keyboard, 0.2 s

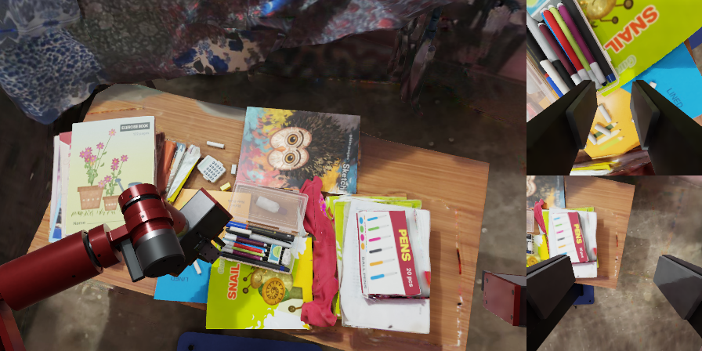R 318 644 49, 5 96 27, 99 -2 -10, 78. L -158 857 141, 20 98 -9, -69 7 -72, 31. Camera 926, -6 95 32, 100 6 0

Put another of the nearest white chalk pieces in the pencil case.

R> x1 L> a26 f4 s16 k1 e12 j2 x1
